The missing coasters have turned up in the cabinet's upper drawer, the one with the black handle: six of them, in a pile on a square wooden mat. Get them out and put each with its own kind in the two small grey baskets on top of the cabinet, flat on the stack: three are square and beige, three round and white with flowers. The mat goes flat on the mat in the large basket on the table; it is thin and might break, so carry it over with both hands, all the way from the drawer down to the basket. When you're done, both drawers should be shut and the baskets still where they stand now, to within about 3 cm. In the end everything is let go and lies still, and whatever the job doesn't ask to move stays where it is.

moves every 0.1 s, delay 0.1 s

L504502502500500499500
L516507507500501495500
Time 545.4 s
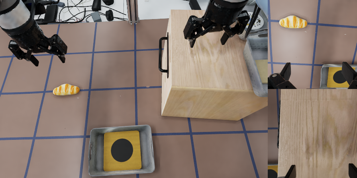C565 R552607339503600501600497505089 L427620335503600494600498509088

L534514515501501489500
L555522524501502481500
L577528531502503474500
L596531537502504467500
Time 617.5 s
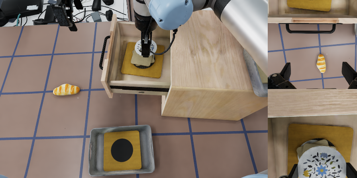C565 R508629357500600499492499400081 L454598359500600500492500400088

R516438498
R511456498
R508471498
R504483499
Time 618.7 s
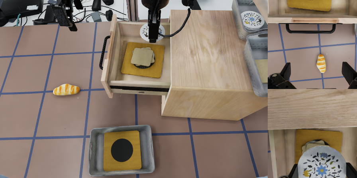C565 R513610356500600499492499400081 L454598359500600500492500400088

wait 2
R510499506
R539492520
R582481537
R630470550
R616474543
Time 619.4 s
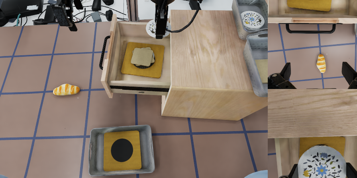C565 R525607362500600500492500400081 L454598359500600500492500400088

R645469542
R610477528
R635472524
R603479515
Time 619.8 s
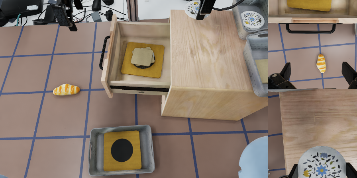C565 R552601370500600500492500400081 L454598359500600500492500400088

R622475510
R623475504
R609478500
R580484498
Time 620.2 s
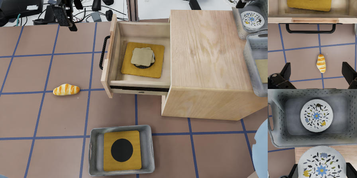C565 R584594373500600500492500400081 L454598359500600500492500400088

R550491498
R527496499
R513499500
R505500500
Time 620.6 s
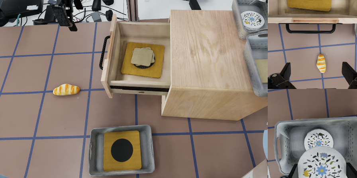C565 R596591373500600500492500400081 L454598359500600500492500400088

hold
R496501501
R495501501
R495501501
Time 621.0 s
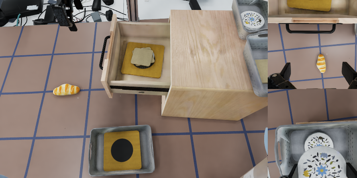C565 R598591373500600499492499400081 L454598359500600500492500400088

R495501500
R497500500
hold
hold
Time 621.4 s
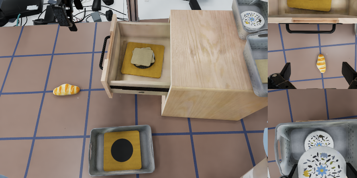C565 R597592373500600499492499400081 L454598359500600500492500400088

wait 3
R502506501
R505523502
R509546503
R511566501
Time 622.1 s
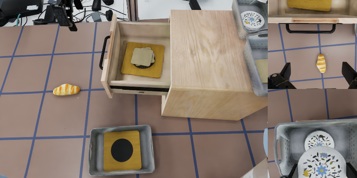C565 R597594373500600499492499400081 L454598359500600500492500400088

R511576498
R509568496
R506549496
R504531497
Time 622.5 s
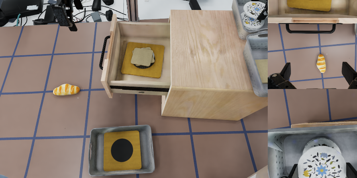C565 R600610373500600499492499400081 L454598359500600500492500400088

R502516498
R502508499
R501503499
hold
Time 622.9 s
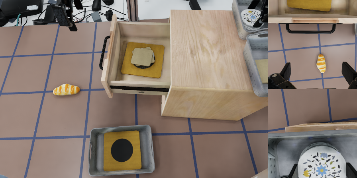C565 R600615373500600499492499400081 L454598359500600500492500400088

hold
hold
hold
R500499500501500500514
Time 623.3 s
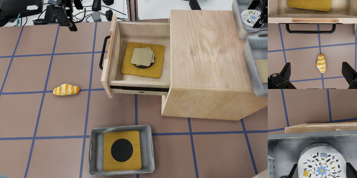C565 R600616373500600499492499400081 L454598359500600500492500400088

R500499500500500500508
R500493500500500500508
R500486500500500500508
R496471500
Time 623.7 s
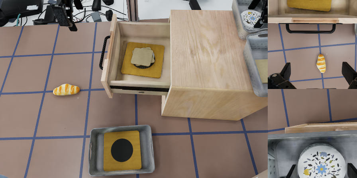C565 R600615372500600500492500400087 L454598359500600500492500400088

R492458500
R484447499
R475440498
R474443498
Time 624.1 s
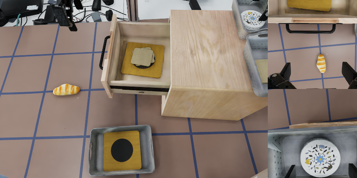C565 R598604372500600500492500400089 L454598359500600500492500400088

R474449498
R481464498
R487478499
R492489500
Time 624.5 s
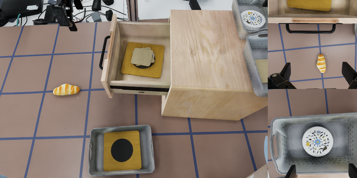C565 R593593372500600500492500400089 L454598359500600500492500400088

R496496500
R498499501
hold
hold
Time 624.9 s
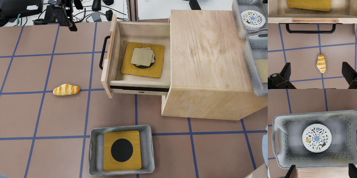C565 R592591372500600500492500400089 L454598359500600500492500400088

hold
hold
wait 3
R493503501
R474510504500501500500
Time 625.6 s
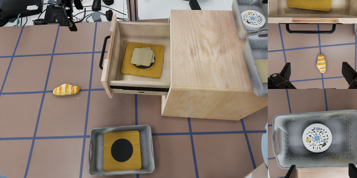C565 R592591372500600500492500400089 L454598359500600500492500400088

R445520507500503500500
R411533509500504500500
R378546506500506500500
R396539504500505500500
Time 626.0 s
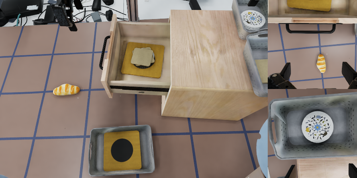C565 R581595374500600500491500400089 L454598359500600500492500400088

R377546496500506500500
R363551486500506500500
R389542486500505500500
R375547475500505500500
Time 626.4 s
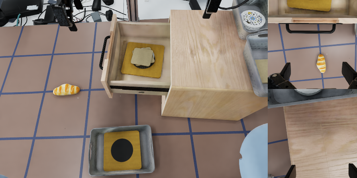C565 R552606374500600500486500401089 L454598359500600500492500400088

R372549466500506500500
R399539470500505500500
R399539464500505500500
R411535463500504500500
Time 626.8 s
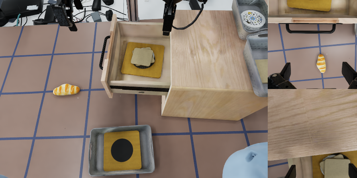C565 R523617367500600500481500402089 L454598359500600500492500400088

R426529468500503500500
R448521476
R468513485
R483507491
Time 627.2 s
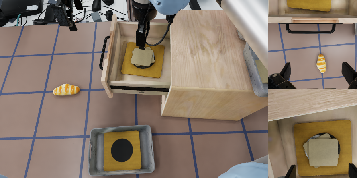C565 R504625359500600500479500402089 L454598359500600500492500400088

R492504496
R496502498
R498501499
hold
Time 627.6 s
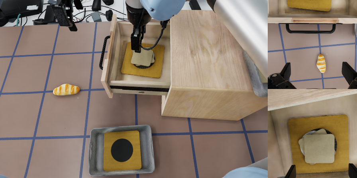C565 R502626358500600500478500402089 L454598359500600500492500400088

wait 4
R501513501
R504543502
R507573501500501500500
R509581499
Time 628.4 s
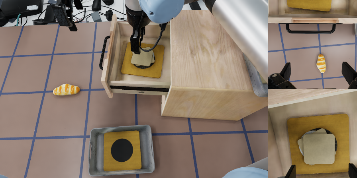C565 R502629358500600500478500402089 L454598359500600500492500400088

R508566498
R506544498
R504524498
R503512499
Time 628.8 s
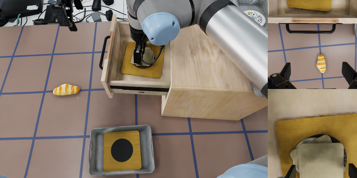C565 R504646358500600500478500403089 L454598359500600500492500400088

R502506500
R501503500
hold
hold
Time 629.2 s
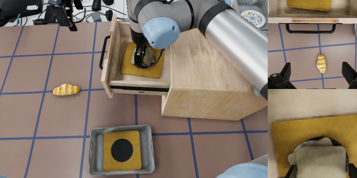C565 R504648358500600500477500403089 L454598359500600500492500400088

hold
hold
hold
R500499500500500500484
R500499500500500500484
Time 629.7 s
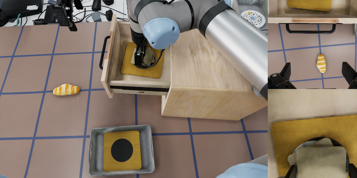C565 R504648358500600500477500403089 L454598359500600500492500400088

R500499500500500500484
hold
R500499500500500500494
R500499500500500500494
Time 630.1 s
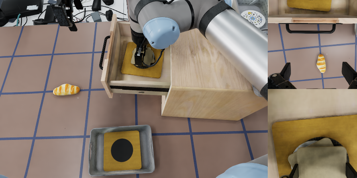C565 R504648358500600500477500403079 L454598359500600500492500400088

R500499500500500500494
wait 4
R500493500
R500486500
R501470500
R502456500
R506439500
R511426499
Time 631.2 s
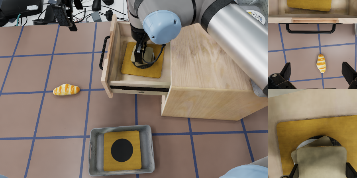C565 R504640358500600499477500403079 L454598359500600500492500400088

R515421499
R518418498
R517428498
R516437498
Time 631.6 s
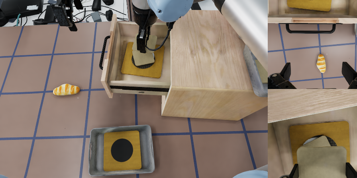C565 R508622358500600499477500403079 L454598359500600500492500400088

R511456498
R507472498
R504484499
R502492499
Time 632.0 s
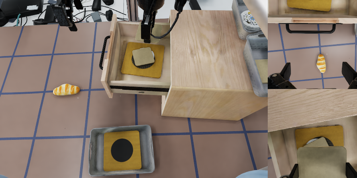C565 R510612358500600499477500403079 L454598359500600500492500400088

R501495500
R501497500
hold
hold
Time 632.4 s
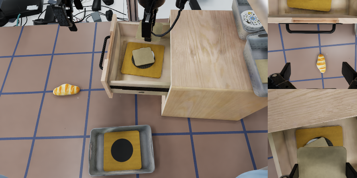C565 R511611358500600500477500403079 L454598359500600500492500400088

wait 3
R505499500
R521495499500499500490
R544488498500497500490
R572481494500495500490
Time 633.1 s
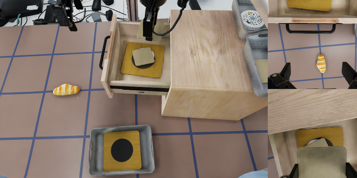C565 R512610358500600500478500403079 L454598359500600500492500400088

R598474488500493500490
R620469479500492500490
R598475480500493500490
R606474471500492500490
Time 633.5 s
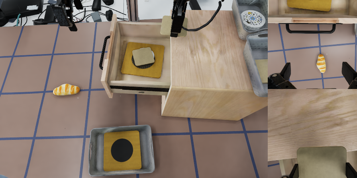C565 R533604356500600500483500402079 L454598359500600500492500400088

R610475460500491500490
R619474448499490500490
R594480456499492500490
R592482448499492500490
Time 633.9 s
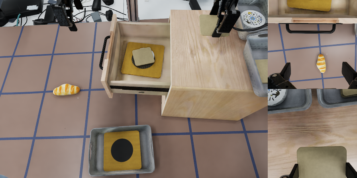C565 R560597347500600500490500401079 L454598359500600500492500400088

R585485444500492500490
R582487439500491500490
R574490438500491500490
R561493444500492500490
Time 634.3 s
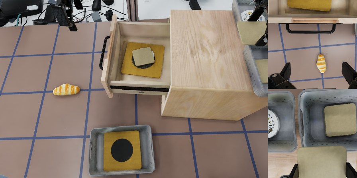C565 R581593334500600500497500400079 L454598359500600500492500400088

R544496456500494500490
R528498471500496500490
R516500483
R508500491
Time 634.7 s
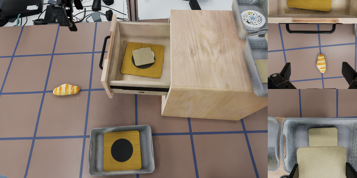C565 R594591323500600500502500400079 L454598359500600500492500400088

R503501496
R501501498
hold
hold
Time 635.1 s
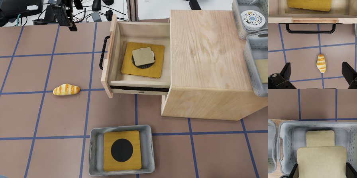C565 R595591322500600500503500400079 L454598359500600500492500400088

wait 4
R503515502
R508548503
R513581501
R513589499
R510572497
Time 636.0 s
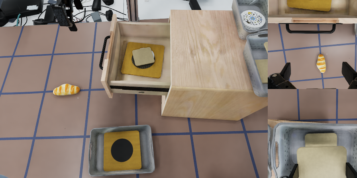C565 R596601322500600500503500400079 L454598359500600500492500400088

R507549497
R504527498
R502513499
R501505500
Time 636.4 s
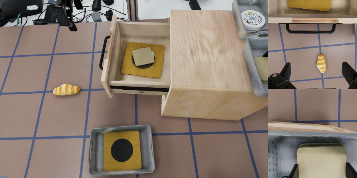C565 R598615321500600500503500400079 L454598359500600500492500400088

hold
hold
hold
hold
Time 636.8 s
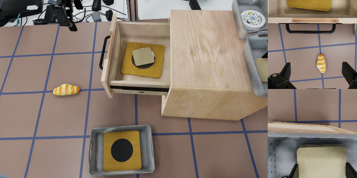C565 R598616321500600500503500400079 L454598359500600500492500400088

hold
R500499500500500500514
R500499500500500500510
R500492500500500500510
R500486500499500500510
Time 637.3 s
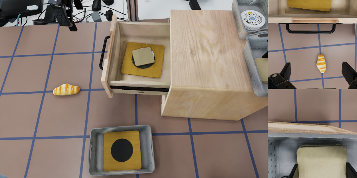C565 R598616321500600500503500400081 L454598359500600500492500400088

R496471501499500500505
R492458502
R484446504
R477438506
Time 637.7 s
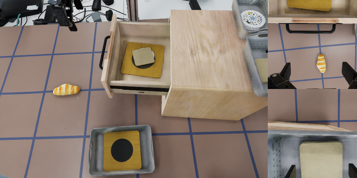C565 R598609322500600500503500400089 L454598359500600500492500400088

R475441506
R476447506
R482463504
R488477502
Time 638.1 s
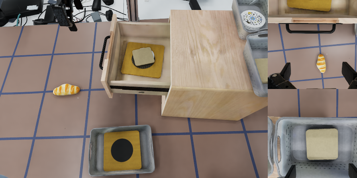C565 R592595323500600500503500400089 L454598359500600500492500400088

R493488501
R497495501
R498499501
hold
